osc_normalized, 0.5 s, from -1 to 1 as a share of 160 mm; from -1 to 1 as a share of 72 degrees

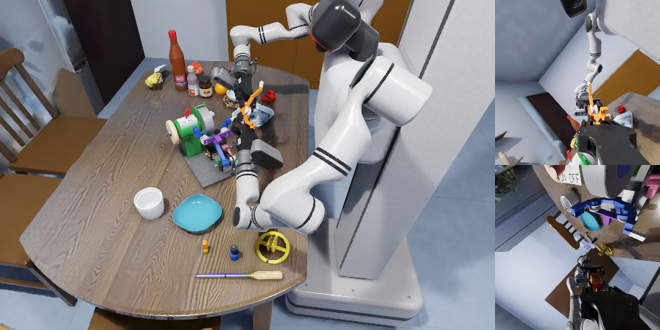R 283 -53 266, -20 96 -19, -67 -28 -69, 32. L 286 -11 247, 19 -96 18, -67 -26 -69, 23. Camera 158 725 807, 11 -70 -71, -99 -15 -1

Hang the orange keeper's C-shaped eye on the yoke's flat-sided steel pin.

[-0.005, -0.001, 0.003, 0.005, 0.006, 0.001, 1.00, 0.000, 0.000, 0.000, 0.000, 0.000, 0.000, 1.00]
